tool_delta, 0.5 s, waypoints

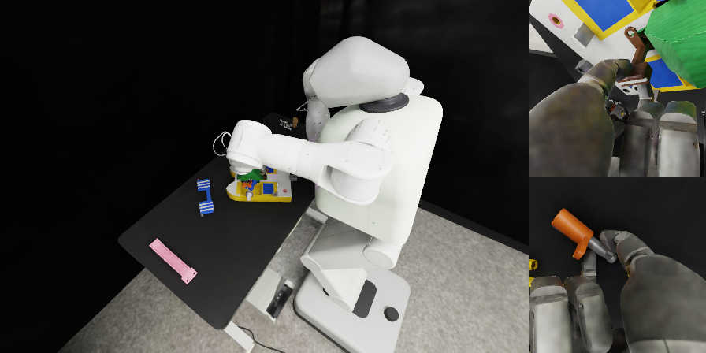R 277 925 1015, 34 94 2, 6 0 -100, 15, tips -42 -84 194, -41 -106 195, -24 -79 96, -4 -83 91, 16 -88 80. L 2 836 806, 27 96 1, -7 1 100, 16, tips -41 82 194, -41 104 193, -25 76 100, -5 79 94, 14 82 85. Camera 935, 0 74 67, 100 0 0

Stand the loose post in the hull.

R499500502500499500488t502497498i501504498r500500500l500500500 L501500500500500500501r500500500
